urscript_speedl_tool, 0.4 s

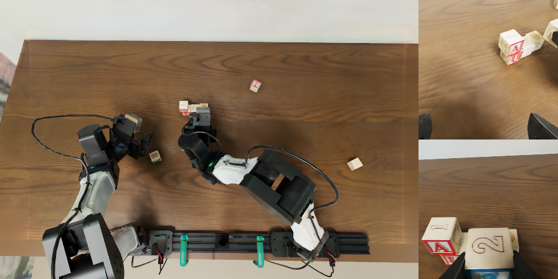R -35 812 370, -6 32 94, 100 6 5, 30. L -212 781 311, 43 51 74, 87 -2 -49, 69. Camera 896, 0 94 33, 100 0 0

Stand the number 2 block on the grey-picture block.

speedl(in_tool([-0.012, -0.003, 0.020, -0.01, 0.04, 0.00]), a=5) # right
rq_move(255) # right
speedl(in_tool([0.000, 0.000, 0.000, 0.00, 0.00, 0.00]), a=5) # left
rq_move(59) # left
